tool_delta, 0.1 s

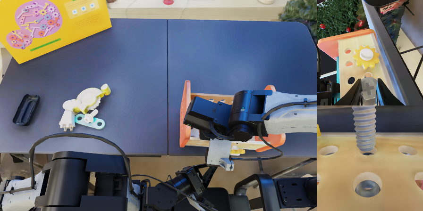R 164 598 253, 2 92 38, -100 1 4, 32. L 156 633 147, 85 7 52, -20 96 20, 20. Camera 670, 1 88 48, 100 -1 0

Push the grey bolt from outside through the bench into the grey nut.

R500500500500500500490 L502506498499502501480
